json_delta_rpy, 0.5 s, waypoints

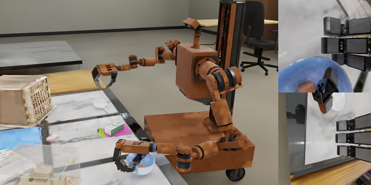R 603 -512 142, -7 -19 -98, -76 65 -7, 46, tips -135 -52 131, -145 -104 131, -122 -132 129, -101 -159 116. L 540 532 50, -4 20 -98, 86 50 7, 0, tips -138 72 115, -119 89 111, -68 85 93, -46 109 83. Base. Camera 681 1687 879, -16 -93 -34, -99 17 0

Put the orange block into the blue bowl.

{"right": {"position": {"x": -0.1, "y": 0.0, "z": 0.0}, "rotation": {"roll": 0.0, "pitch": -0.1, "yaw": 0.0}, "thumb": {"thumb_x": -0.3, "thumb_y": -0.1, "thumb_z": -0.2}, "index": {"index_x": -0.5, "index_y": -0.4, "index_z": 0.0}, "middle": {"middle_x": -0.5, "middle_y": -0.5, "middle_z": 0.0}, "ring": {"ring_x": -0.5, "ring_y": -0.4, "ring_z": 0.0}}, "left": {"position": {"x": 5.4, "y": 10.7, "z": 0.5}, "rotation": {"roll": 0.1, "pitch": 0.0, "yaw": 0.1}, "grip": 0.26, "thumb": {"thumb_x": 3.0, "thumb_y": -7.4, "thumb_z": 9.0}, "index": {"index_x": -10.6, "index_y": 12.4, "index_z": 13.4}, "middle": {"middle_x": -36.2, "middle_y": 41.6, "middle_z": 30.0}, "ring": {"ring_x": -33.7, "ring_y": 41.3, "ring_z": 28.6}}}
